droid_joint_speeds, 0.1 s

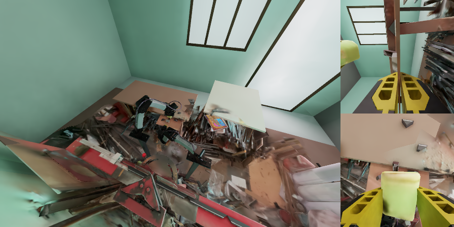R joints 143 108 67 -27 -24 -44, -365 -115 44, -51 -12 -85, -20 98 -2, 53. L joints -107 183 105 77 73 90, -298 -141 -120, -100 0 0, 0 2 -100, 2. Camera 355 182 920, -62 -25 -74, -38 93 0

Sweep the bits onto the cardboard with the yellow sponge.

[0.16, 0.22, 0.21, 0.31, 0.00, 0.33, 0.55, 0.05, -0.03, -0.07, 0.04, 0.06, 0.00, 1.00]
